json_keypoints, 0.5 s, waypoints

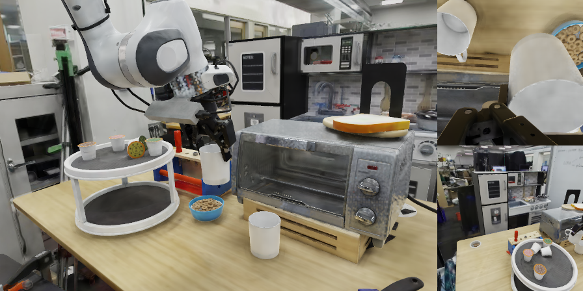R 523 -54 214, 31 -3 -95, 11 99 0, 72. Camera -31 -427 433, 81 52 -28, 53 -85 -5
{"arm": {"points": [486.3, -49.6, 328.1, 518.1, -99.5, 214.0, 528.1, -8.0, 213.9]}}

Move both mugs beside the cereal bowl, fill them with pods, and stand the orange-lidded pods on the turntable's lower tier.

{"arm": {"points": [507.1, -66.7, 211.7, 539.3, -110.0, 97.9, 550.3, -34.2, 97.9]}}
